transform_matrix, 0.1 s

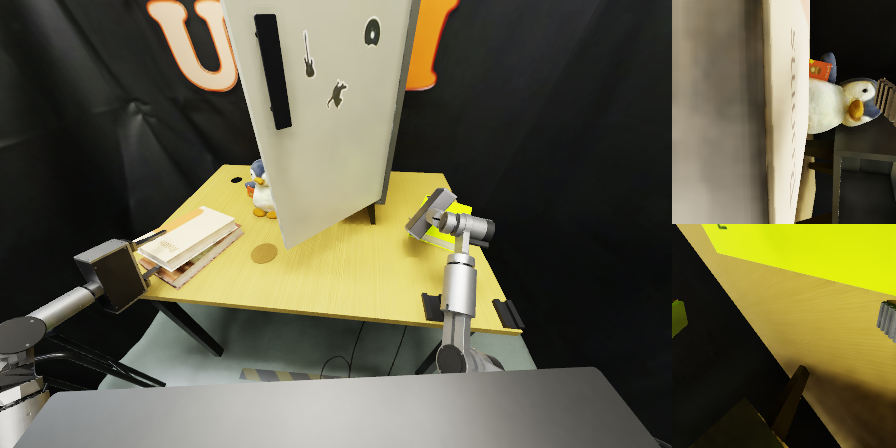R 754 -325 79, 83 -20 -53, -32 60 -73, 92. L 587 486 104, 93 -25 -26, 23 -13 96, 85. Base. Head -2 42. Camera 142 -3 578, 74 -2 -67, -4 -100 -1
right matrix: -0.463 -0.324 0.825 0.754 -0.772 0.604 -0.196 -0.325 -0.435 -0.728 -0.530 0.079; gripper: 0.092
left matrix: 0.272 0.232 0.934 0.587 0.960 -0.132 -0.247 0.486 0.066 0.964 -0.259 0.104; gripper: 0.085
base: 0.000 0.000 0.000
head: -0.033 0.731

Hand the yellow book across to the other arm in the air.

right matrix: -0.426 -0.349 0.835 0.745 -0.791 0.591 -0.157 -0.332 -0.438 -0.728 -0.528 0.080
left matrix: 0.274 0.265 0.924 0.588 0.959 -0.145 -0.243 0.485 0.069 0.953 -0.294 0.104; gripper: 0.092
